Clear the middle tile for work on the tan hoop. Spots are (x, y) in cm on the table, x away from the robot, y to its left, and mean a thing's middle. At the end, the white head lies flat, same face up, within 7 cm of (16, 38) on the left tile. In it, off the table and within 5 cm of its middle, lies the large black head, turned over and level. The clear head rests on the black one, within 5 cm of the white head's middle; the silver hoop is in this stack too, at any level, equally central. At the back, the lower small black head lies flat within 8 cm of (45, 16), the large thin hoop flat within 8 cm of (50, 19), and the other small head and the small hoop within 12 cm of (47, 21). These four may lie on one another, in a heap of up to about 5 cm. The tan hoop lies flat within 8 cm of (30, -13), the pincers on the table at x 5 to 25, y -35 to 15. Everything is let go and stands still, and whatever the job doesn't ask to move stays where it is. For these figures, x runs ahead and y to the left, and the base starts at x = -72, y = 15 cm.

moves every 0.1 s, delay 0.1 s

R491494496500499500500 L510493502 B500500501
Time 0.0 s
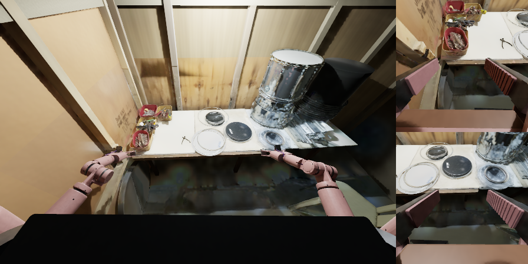C546 R616683377500567574600499501082e617628250 L389686379500568573600499500082e385628253 E500547

R483491492499496499500 L521485505
R471484488498494499500 L535476509501502500500
R462478484497493499500 L544470511502503500500
R456475482498493499500 L550466513502503499500
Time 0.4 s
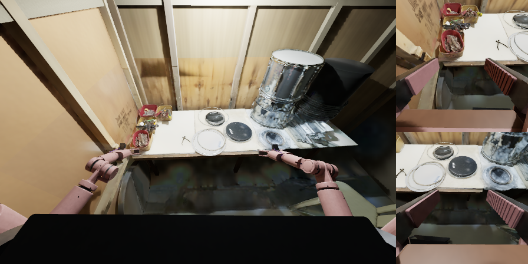C546 R606678374496568573600499506082e614629248 L399680380500568573600500499082e391628255 E500547

R455474482498492499500 L552465513502502499500
R454474482497492499500 L552463513502502499500
R454473482498492499500 L552463512502503499500
R454474482498492499500 L551463513502503500500
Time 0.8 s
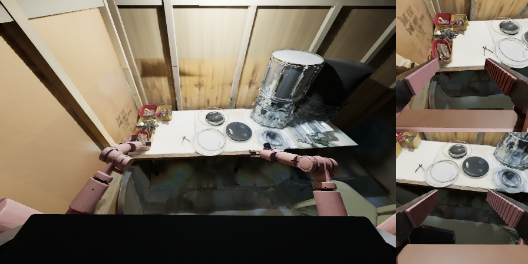C546 R587667366489571569599499517082e606629248 L419666385503567574600500496082e404627262 E500547

R455474482498492499500 L551464512
R454473482498492499500 L552463512502502499500
R454473482498492499500 L552463513502503499500e516488529
R453472483498492499500 L551463513502503500500e511486534
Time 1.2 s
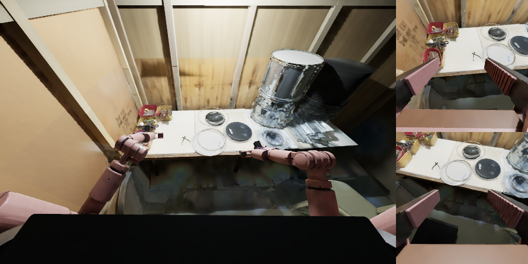C546 R567655358482574565596499528082e597628251 L440652389505566575600500493082e417623270 E500547

R453473482498492499500 L550462513502503501500
R453473482498492500500 L550466513502502500500
R454473482498492500500 L548471513502502499500e514480530
R454472482499492499500 L531493511e497490523
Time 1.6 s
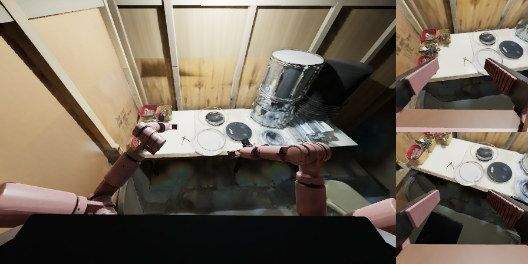C546 R547644350475576560593500538082e585625257 L460640393508566575599500490082e424617282 E500547

R453472482499492499500 L513510511
R454479483498492499500 L503510505
R456485485498492499500 L502501501
R472502493499495499500e499496509 L502498501e489499509
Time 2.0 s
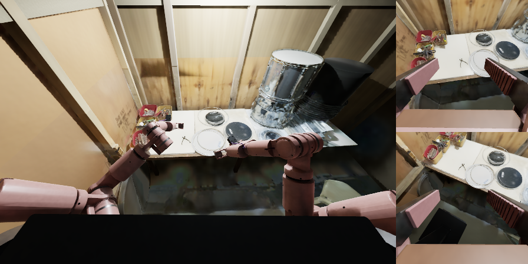C546 R528634343470578555588501548082e573619262 L466642396509565575599500489082e423615287 E500547

R488517500e513505503 L502497501e487499511
R499515501 L500496502
R501506499 L501497500
R501502500
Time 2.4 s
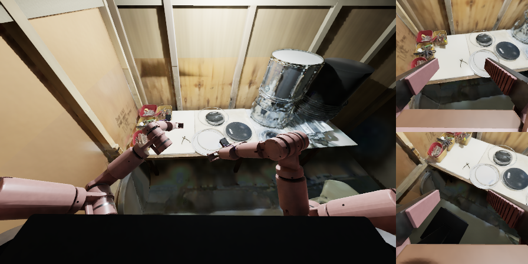C546 R522637342468578553587501550082e574619263 L466642396508565576599500489082e420615289 E500547

R501502500
R501502500
R501502500
hold
